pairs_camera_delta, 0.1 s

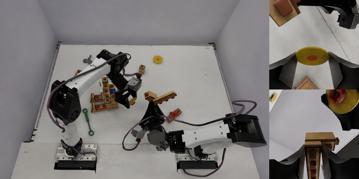R 88 71 826, -31 -74 59, -63 -30 -72, 31. L -14 55 853, 64 72 25, -51 65 -57, 63. Camera 965, 1 -49 -87

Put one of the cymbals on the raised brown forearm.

R: position x=+3 y=+12 z=+5 rotation rx=+2.0 ry=+5.3 rz=-2.8 grip=-31 | L: position x=+5 y=-4 z=-7 rotation rx=-2.9 ry=+2.9 rz=-2.7 grip=-41
